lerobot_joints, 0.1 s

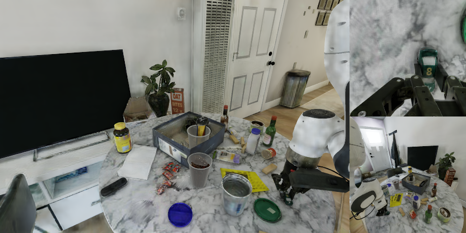R joints 9 28 -12 -166 -19 196 73, 291 6 17, 0 -1 -100, 82 57 0, 26. Camera 263 606 579, 65 -62 -44, -70 -71 -3
{"j1.pos": 9.2, "j2.pos": 27.8, "j3.pos": -11.8, "j4.pos": -166.2, "j5.pos": -19.5, "j6.pos": 195.6, "j7.pos": 72.6, "grip.pos": 29}

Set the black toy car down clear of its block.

{"j1.pos": 7.9, "j2.pos": 27.6, "j3.pos": -11.1, "j4.pos": -166.2, "j5.pos": -20.2, "j6.pos": 195.2, "j7.pos": 72.6, "grip.pos": 74}
